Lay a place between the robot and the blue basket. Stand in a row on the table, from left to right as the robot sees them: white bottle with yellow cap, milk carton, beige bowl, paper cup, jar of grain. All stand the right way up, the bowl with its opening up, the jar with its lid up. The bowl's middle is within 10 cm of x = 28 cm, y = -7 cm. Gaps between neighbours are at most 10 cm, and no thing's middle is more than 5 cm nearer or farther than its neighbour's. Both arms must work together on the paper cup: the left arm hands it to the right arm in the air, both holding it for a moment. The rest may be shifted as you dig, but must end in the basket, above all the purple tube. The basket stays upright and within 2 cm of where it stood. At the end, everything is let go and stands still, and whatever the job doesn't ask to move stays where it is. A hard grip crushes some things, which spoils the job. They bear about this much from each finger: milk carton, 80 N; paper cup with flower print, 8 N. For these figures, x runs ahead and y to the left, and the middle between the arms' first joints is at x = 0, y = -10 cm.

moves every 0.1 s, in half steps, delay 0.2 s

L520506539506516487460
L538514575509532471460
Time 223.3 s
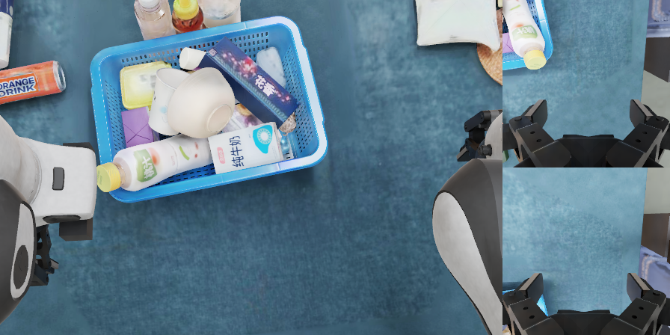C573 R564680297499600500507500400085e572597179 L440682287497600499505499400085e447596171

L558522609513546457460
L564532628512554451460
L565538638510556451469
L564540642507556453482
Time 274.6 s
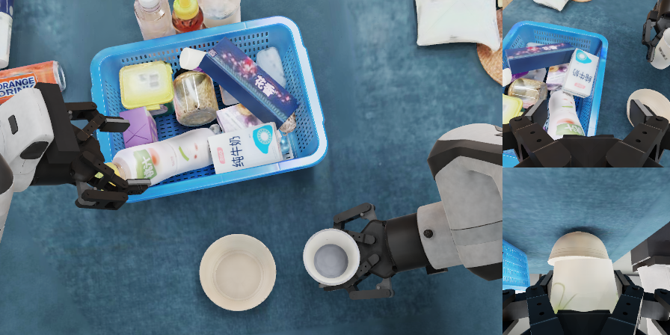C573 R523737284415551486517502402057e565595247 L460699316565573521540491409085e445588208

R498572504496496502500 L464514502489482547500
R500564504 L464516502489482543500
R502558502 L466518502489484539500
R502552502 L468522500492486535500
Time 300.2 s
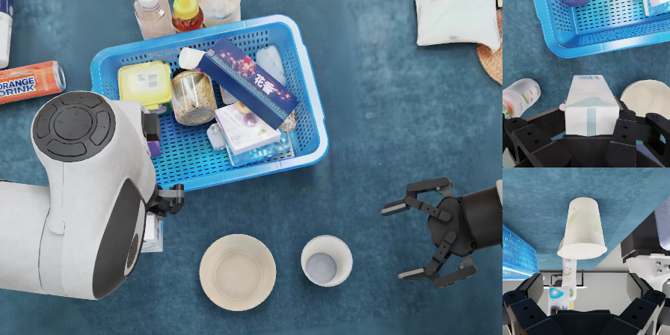C573 R547722289415549483519499402085e575591238 L460712295500600501600500506043e447589195

L482606478
L483594486
L485574490
L487558492
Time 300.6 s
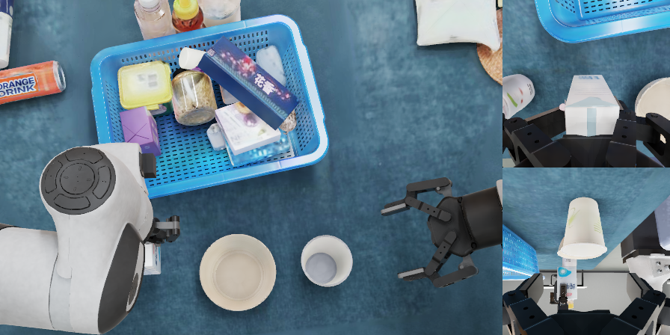C573 R547722289415549483519499402085e575591238 L458727292500600501600500506042e447588203

L487536492
L487518492
L487506494
L489500495
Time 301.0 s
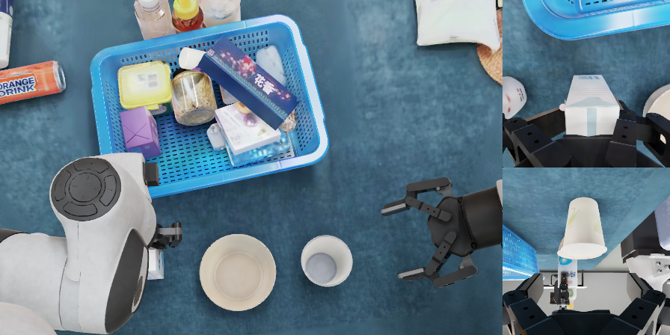C573 R547722289415549483519499402085e575591238 L458735291501600500600499507042e448588212

L488498497
L489498495
L489498495
L489498495
L487498494
L487498494
L489498495
L491498495
L491498495
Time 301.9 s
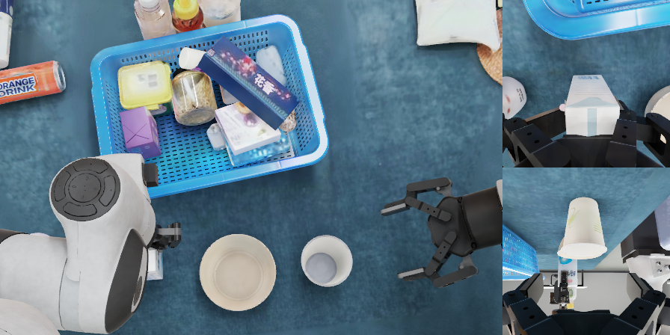C573 R547722289415549483519499402085e575591238 L458735291501600500600499507042e448588213

L491498495
L491498495
L491498495
L491498495
L493498495
L495498493
L497498494
L497498494
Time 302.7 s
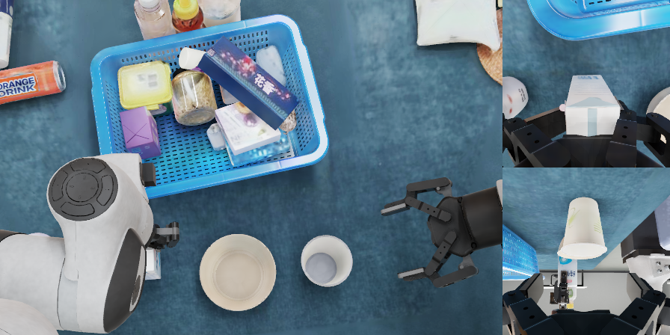C573 R547722289415549483519499402085e575591238 L457735291501600500600499508042e448588213

L497498494
L497498494
L497498494
L497498494
L497510494500500498490
L497522494498500496490
L496532496499500494490
L498540500499498492490
L498544504499498490490
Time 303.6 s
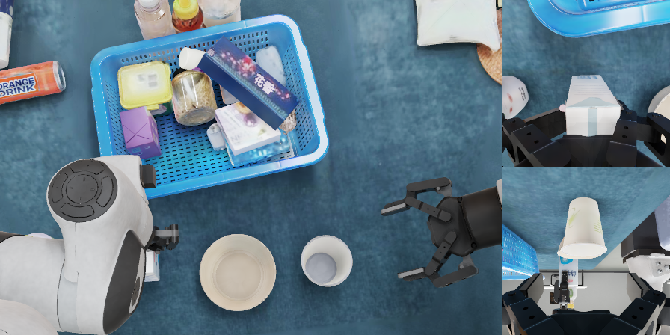C573 R547722289415549483519499402085e575591238 L457736290501600500600499506042e448588214

L500546504497498490490
L502536504499498492490
L503526506498496496490
L505516509
